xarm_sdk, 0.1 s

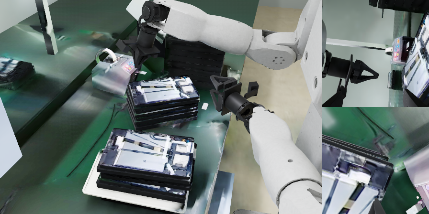R 626 -262 212, 30 5 -95, 73 -66 19, 0. L 350 -178 220, 67 -74 4, -5 -9 -99, 58. Camera 360 687 788, 15 -77 -62, -98 -19 1
right.set_servo_cartesian([625.9, -261.6, 212.0, 168.5, -13.2, 50.5])
right.set_gripper_position(0)
left.set_servo_cartesian([350.0, -178.3, 220.0, -87.9, -5.6, -137.8])
left.set_gripper_position(547)

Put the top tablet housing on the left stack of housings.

right.set_servo_cartesian([626.0, -261.7, 212.0, 168.5, -13.1, 50.5])
left.set_servo_cartesian([352.0, -179.5, 210.0, -88.8, -3.5, -137.2])
left.set_gripper_position(553)
